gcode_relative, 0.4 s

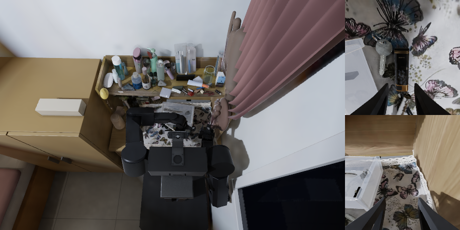R 318 -212 143, 93 -9 -36, -10 -100 0, 43. L 327 -45 47, 1 -11 -99, -95 32 -4, 35. Camera -193 27 1303, 46 0 -89, 2 -100 1

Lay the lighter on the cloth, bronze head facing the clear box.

T1 G91 G1 X0.0 Y0.0 Z0.0 A0.0 B0.0 C0.0 S44.2
T2 G91 G1 X-1.6 Y-2.0 Z-12.4 A-0.1 B0.1 C0.0 S35.8
